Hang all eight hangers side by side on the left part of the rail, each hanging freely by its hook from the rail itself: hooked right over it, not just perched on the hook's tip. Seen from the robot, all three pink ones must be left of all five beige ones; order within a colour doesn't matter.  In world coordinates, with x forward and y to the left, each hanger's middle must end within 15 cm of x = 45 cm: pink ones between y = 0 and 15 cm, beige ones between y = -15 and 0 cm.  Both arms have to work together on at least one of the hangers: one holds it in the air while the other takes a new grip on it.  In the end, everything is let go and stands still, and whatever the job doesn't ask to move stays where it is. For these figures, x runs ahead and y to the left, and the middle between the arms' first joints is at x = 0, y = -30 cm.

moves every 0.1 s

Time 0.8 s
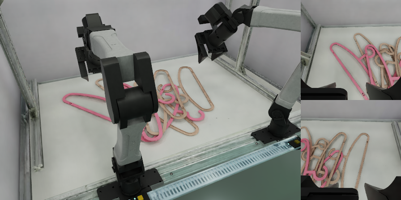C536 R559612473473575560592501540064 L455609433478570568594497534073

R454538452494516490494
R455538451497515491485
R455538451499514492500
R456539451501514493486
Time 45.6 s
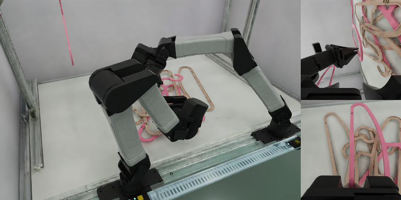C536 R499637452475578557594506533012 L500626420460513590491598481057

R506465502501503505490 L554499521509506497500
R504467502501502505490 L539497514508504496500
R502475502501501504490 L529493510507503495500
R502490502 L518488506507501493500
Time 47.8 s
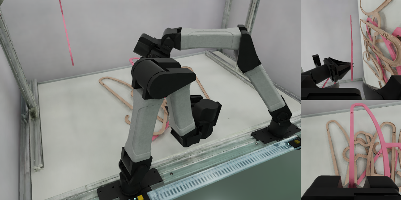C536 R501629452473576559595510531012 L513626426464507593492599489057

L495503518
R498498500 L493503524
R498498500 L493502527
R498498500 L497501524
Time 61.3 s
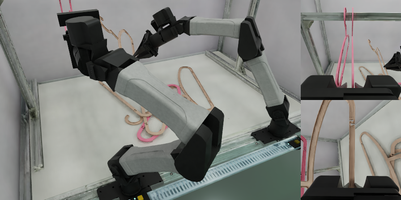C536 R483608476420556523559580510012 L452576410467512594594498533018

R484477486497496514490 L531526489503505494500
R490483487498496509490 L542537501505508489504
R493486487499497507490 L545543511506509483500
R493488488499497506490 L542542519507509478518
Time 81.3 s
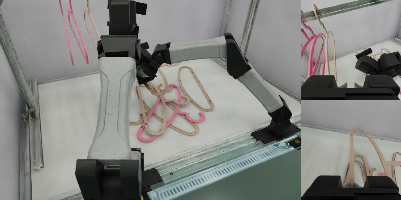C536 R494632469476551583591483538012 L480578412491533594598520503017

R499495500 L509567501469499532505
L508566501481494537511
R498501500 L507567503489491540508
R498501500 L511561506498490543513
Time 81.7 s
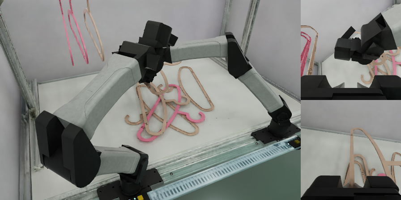C536 R494631470475550583591484537012 L489598414484547587586549489031

R498501500 L514550511507491542507
R498501500 L517538513511494540512
R498501500 L518530513512496538506
L519520514511497533511
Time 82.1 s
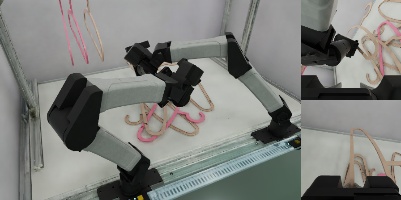C536 R494631470475550583591484537012 L497615419467533588557581490046

R498501500 L522516515509499530506
L523513516507500525510
L523512515505501523505
L523511514504501519505
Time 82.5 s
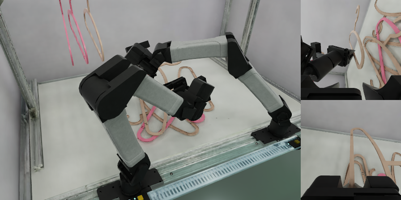C536 R494631470475550583591484537012 L504622426462520590533594493056

L523511512504501517500
L520510508504500513500
L516509504503500511500
R499503499 L509505500503500508500
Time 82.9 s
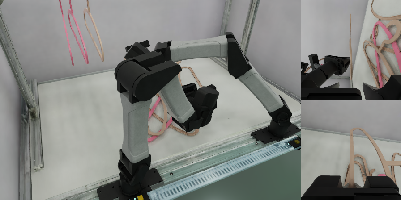C536 R493630470475550583592484537012 L511626431461513591522598495056

R500503499 L505502497502499506500
R500503499 L501500495501499504500
R500503500 L498501494500499504500
R500503499 L498502494499499504500
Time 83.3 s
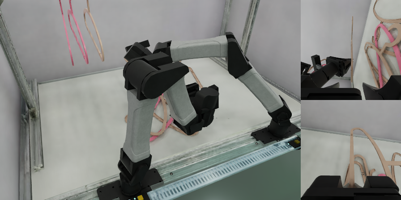C536 R493630470475550583592484537012 L513625432461509592521598499056

R500503499 L497504494498499505500
R500503500 L497505494497499506500
R500503500 L497506494497500506500
R500503499 L497506495497500505500
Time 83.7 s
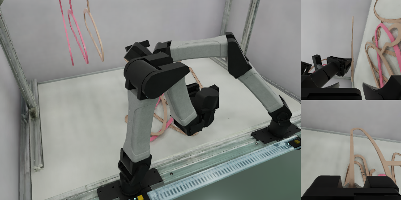C536 R493630470475550583592484537012 L513625431461509592520598499056

R500503499 L497505496498500504500
R500503499 L497504497498500503500
R500503499 L498503498
R500503500
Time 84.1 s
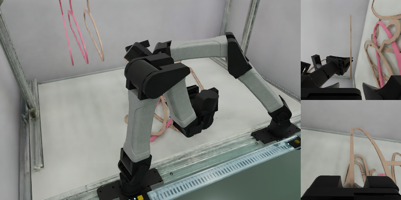C536 R493630470475550583592484537012 L513626430460509591517598498056

R500503500
R500503500
R500502500
R500502500 L500500502500499501500
R500502500 L500500505
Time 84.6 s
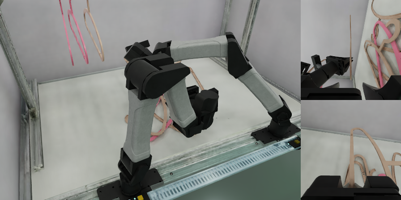C536 R493631469475550583591484537012 L512627430460509591516599497056

R500502500 L498500511
R500502500 L496499518501498500500
R500502500 L494498525502498499500
R500502500 L494496531503499497500
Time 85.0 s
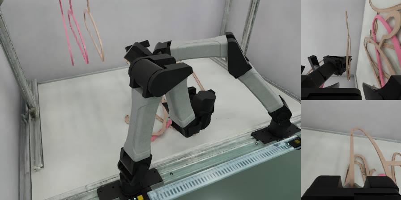C536 R493631469475550583591484537012 L509629433456509589511599495056

R500502500 L498493530504501496500
R500502500 L501491528505503495500
L504491521505503495460
L506491516504503495460
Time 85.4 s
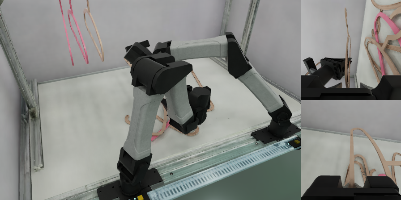C536 R493631469475550583591484537012 L507629437455509589511599495043

L506492513504503496460
L506492511504502496478
L505493510503502496500
L505493510503502497500
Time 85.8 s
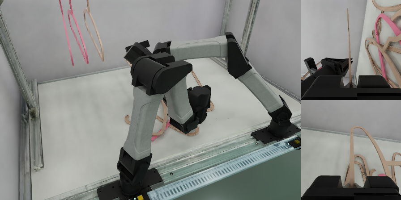C536 R494631470475550583592484537012 L508628438456509589513599496003

L505494510503502497500
L505495508503503497497
R499501497500499500525 L504496506502502498497
R498501495500499500525 L504496504
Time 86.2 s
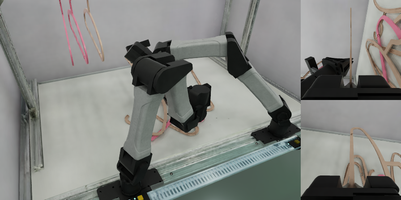C536 R494631471476550583592484536023 L509627440457508590514599498003

R498501495500499500523 L504497503
R499501496
R499501498 L497502497
L497502497
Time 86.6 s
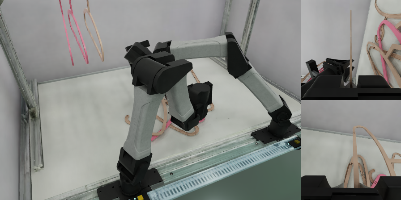C536 R494631470475550583592484537037 L510626441458508591516599499003

L497502497
L497502497
R500500498500500500509 L497502497
R501499497500500500509 L497502497
R504494489500500500506 L497502497
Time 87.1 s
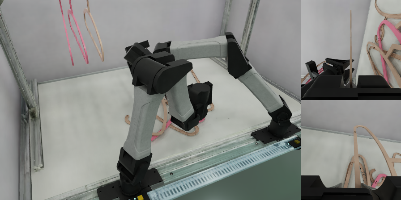C536 R493631469475550583591484538048 L510626441458508591515599499003

R507489484 L498502497
R514476474 L498502498
R521463465
R530443463501500502500 L499501499501501498497
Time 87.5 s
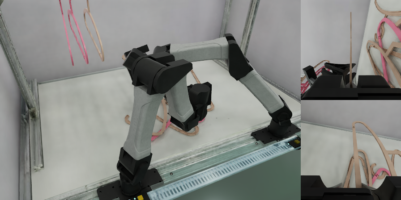C536 R495632460475552582590481540047 L509627441457508590515599499003

R536422464501499506500 L499501500502501496497
R544400474500497510500 L498500499505503488497
R550390485500497510500 L496498499509503480497
R558395491500497509500 L492493496514504469497
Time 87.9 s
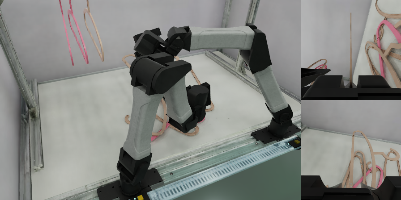C536 R503608448466550579588489545047 L508628440460508591525597502003

R563406492499496506500 L489487494517505461497
R569417491499494504500 L487478490519507458497
R573422486498492503500 L488473487520508458497
R576434488497494502500 L488465482519510462497
